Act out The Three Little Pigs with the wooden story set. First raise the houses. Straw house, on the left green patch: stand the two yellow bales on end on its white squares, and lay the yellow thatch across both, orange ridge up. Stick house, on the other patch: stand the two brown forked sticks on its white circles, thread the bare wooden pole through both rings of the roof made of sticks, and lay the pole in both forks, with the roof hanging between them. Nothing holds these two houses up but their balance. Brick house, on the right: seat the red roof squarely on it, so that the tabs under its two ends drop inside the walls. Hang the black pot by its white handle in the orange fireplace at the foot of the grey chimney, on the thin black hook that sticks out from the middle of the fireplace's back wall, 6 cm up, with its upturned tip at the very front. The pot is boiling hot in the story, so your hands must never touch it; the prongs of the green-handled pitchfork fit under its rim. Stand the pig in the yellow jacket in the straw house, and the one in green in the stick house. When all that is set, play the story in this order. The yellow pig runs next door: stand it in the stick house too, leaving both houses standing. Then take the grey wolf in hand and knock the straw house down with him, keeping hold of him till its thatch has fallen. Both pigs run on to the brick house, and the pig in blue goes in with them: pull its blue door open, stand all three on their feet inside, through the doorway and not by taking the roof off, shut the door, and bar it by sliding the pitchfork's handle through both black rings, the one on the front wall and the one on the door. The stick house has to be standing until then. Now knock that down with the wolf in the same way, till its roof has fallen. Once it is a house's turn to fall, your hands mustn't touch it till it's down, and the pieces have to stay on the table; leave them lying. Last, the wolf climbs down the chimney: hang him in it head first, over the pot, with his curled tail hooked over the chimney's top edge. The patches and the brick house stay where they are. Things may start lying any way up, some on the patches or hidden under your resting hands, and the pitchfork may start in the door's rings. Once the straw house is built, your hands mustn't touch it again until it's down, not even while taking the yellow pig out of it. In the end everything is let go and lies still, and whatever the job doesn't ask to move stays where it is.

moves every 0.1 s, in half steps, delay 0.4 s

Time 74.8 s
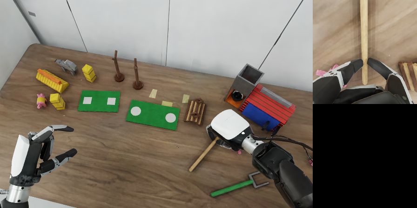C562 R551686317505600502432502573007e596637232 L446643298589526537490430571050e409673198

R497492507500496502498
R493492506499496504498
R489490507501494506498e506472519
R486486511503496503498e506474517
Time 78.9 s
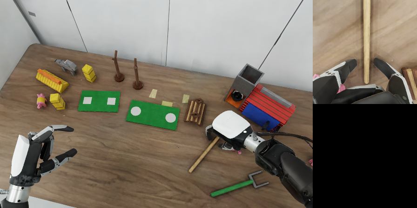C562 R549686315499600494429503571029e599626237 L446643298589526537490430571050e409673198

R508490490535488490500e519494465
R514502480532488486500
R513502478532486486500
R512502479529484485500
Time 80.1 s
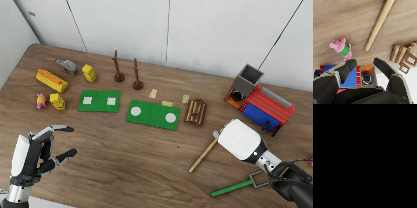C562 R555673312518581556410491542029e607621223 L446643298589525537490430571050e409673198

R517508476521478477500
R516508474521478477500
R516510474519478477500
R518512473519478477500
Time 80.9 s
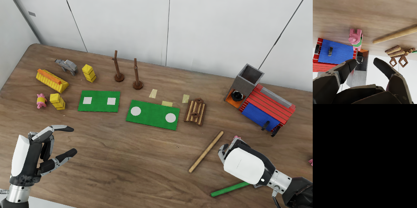C562 R560674303517551584402514512029e609620216 L446643298589525537490430571050e409673198

R512516481509488488500
R507518484506488488500
R505518487507484488500e493524487
R507518486507486488500e492530483
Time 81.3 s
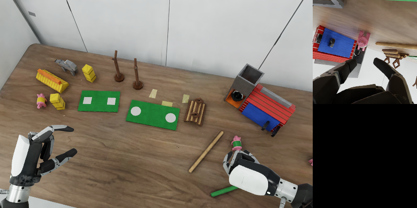C562 R564677299511539592404528500029e610621214 L446643298589525537490430571050e409673198

R506518488506490492500
R504520489506488490500
R504520493508486490500
R503518495508488490500e488530493
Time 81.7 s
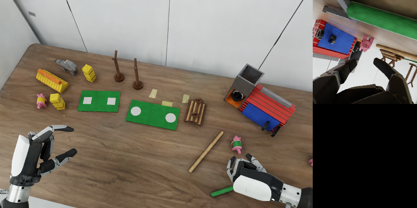C562 R566680297506531595408538493029e609623212 L446643298589525537490430571050e409673198

R501512496503494495500e490528492
R497508497
R499508494
R497508495
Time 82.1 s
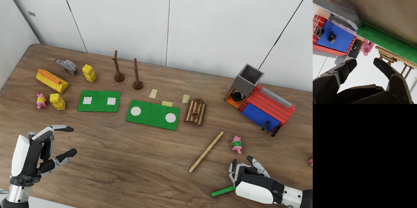C562 R567682296500526597411545488029e608626211 L446643298589525537490430571050e409673198

R497508495
R497508495
R499506496
R499504496
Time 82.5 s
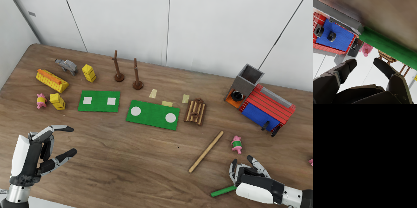C562 R567682296500525597411544489029e607628210 L446643298589525537490430571050e409673198

hold
hold
hold
hold
R500504516
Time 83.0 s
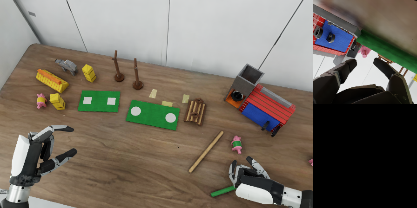C562 R567683295500526596411544488030e607629210 L446643298589525537490430571050e409673198

R501506531
R499504531
R497500530
R498500525e487520515
R497500523e487522513
R497498523
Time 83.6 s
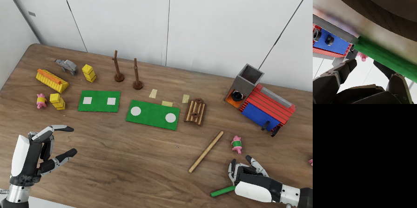C562 R567685299500527596411544488030e606631213 L446643298589525537490430571050e409673198

R498500519
R499500515500500500481
R497494515502500500481
R496494511502498500491
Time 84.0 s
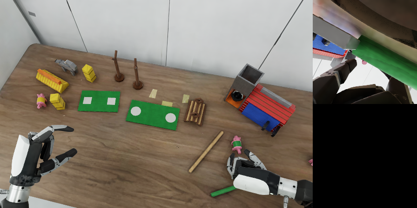C562 R567685303500526597411544488030e604633215 L446643298589525537490430571050e409673198

R496494507
R497494507500500500486
R497496507500500500486
R499496506
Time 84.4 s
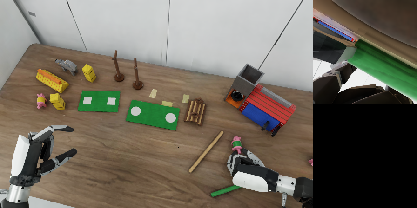C562 R567685304500526596411544488015e603634217 L446643298589525537490430571050e409673198

R499496504
R499496504
R499496504
R499496504
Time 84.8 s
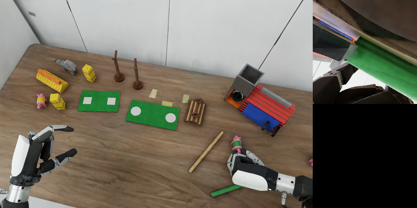C562 R567685305500527596411544488008e603634218 L446643298589525537490430571050e409673198

hold
hold
hold
hold
R500478500
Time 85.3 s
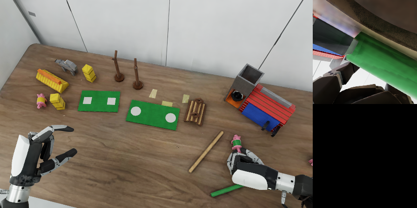C562 R567685305500526596411544488008e603633218 L446643298589525537490430571050e409673198

R500456500
R493444504503504503496
R492446508503510505496
R463458511504508507496
R440466514506504509496
R430470516508502508496
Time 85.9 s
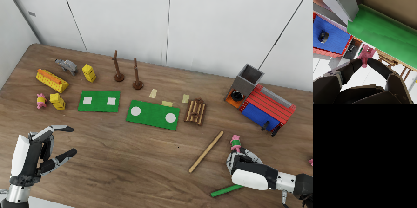C562 R566680305501527596411543488008e604632217 L446643298589525537490430571050e409673198

R422478516510498506496
R420484517511492504496
R418486517513490501496
R445490513508494500496
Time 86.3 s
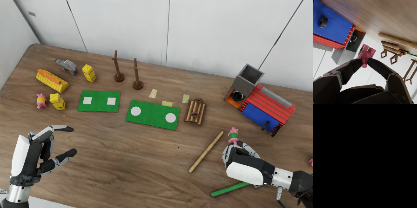C562 R558673309504524597408540494008e605631217 L446643298589525537490430571050e409673198

R444492513506494501496
R437494519508492498496
R423494524510492498496
R442492516508494500496
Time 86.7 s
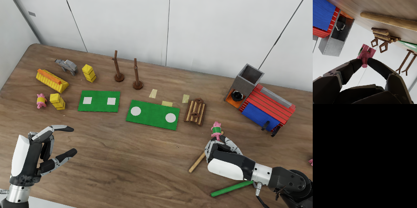C562 R544671311500518598408538493008e601635221 L446643298589525537490430571050e409673198

R442496517
R438502525
R427504531500498500496
R443498521
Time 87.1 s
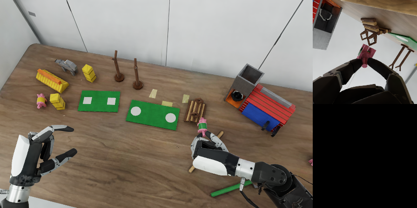C562 R533670315496513599409540491008e597638227 L446643298589525537490430571050e409673198

R446500525
R444508532500504498496e468500548
R432512536498506499496e460498559
R446504523
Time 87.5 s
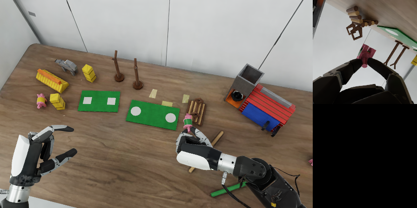C562 R521671319494513599409540489008e591642234 L446643298589525537490430571050e409673198

R452506523496504499496
R457514526491510498496
R457514526491510498496
R455508519494506501496e472490537
